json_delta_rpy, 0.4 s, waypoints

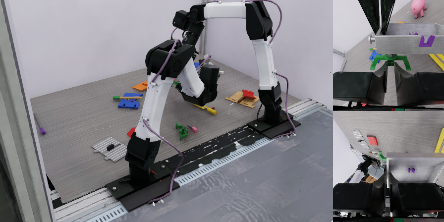R 306 -84 185, -2 56 -83, -16 -82 -55, 4. L 276 -55 122, 99 -14 -10, -17 -81 -56, 16. Camera -726 720 745, 71 -50 -50, -58 -82 0

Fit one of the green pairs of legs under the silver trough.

{"right": {"position": {"x": 1.9, "y": -1.0, "z": -0.7}, "rotation": {"roll": -0.4, "pitch": -0.2, "yaw": -0.1}, "grip": 0.00}, "left": {"position": {"x": 0.3, "y": -0.2, "z": 3.6}, "rotation": {"roll": -0.3, "pitch": -0.2, "yaw": 0.2}, "grip": 0.00}}
